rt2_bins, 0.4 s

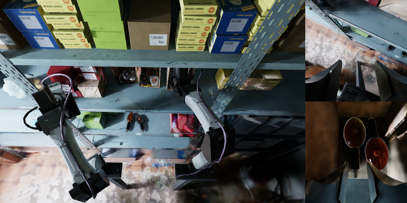R 440 -148 432, 87 -3 -49, -3 -100 1, 33. L 201 369 472, 67 30 -68, 41 -91 1, 59. Camera -163 -20 1143, 54 1 -84, 2 -100 1

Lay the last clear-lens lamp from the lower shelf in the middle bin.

0 60 140 129 127 123 131 159 128 128 128 128 128 128 81
